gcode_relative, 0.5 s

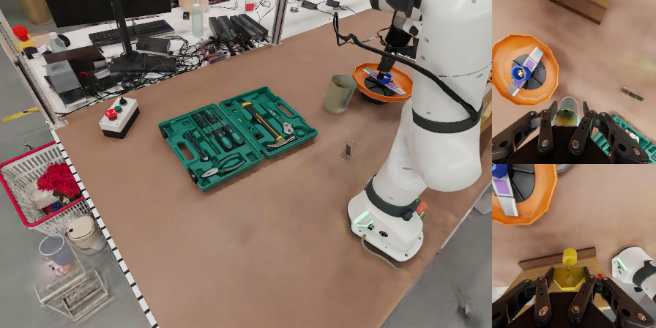R 141 -213 211, -35 0 -94, -5 -100 2, 66. L 321 129 216, 0 0 -100, -52 85 1, 61. Camera -51 1145 757, 46 -46 -76, -63 -77 8

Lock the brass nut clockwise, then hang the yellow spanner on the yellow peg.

T1 G91 G1 X-17.8 Y-1.5 Z-2.2 A0.6 B1.6 C6.7 S26.3
T2 G91 G1 X0.0 Y0.0 Z0.0 A0.0 B0.0 C0.0 S60.2
